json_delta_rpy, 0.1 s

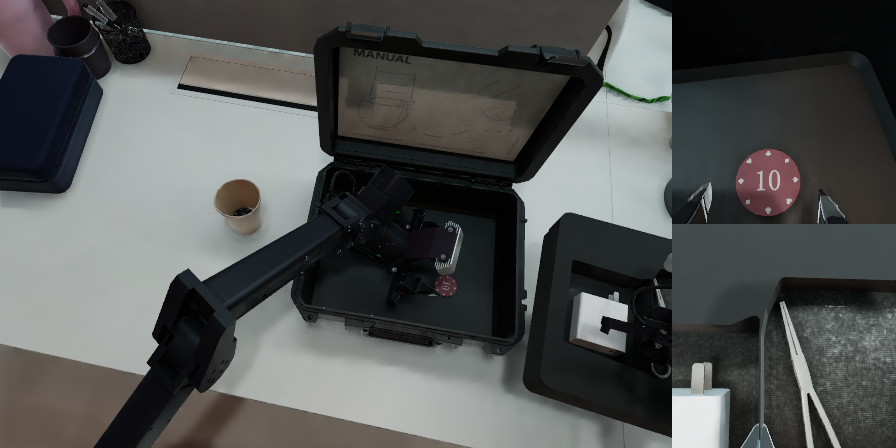R 344 -357 205, 48 -5 -88, -11 -99 0, 1. L 425 -122 32, -13 -78 -61, -99 15 1, 55. Camera 146 -7 778, 42 8 -91, 19 -98 0

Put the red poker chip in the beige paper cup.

{"right": {"grip": 0.00}, "left": {"position": {"x": 0.1, "y": -1.3, "z": -3.2}, "grip": 0.63}}
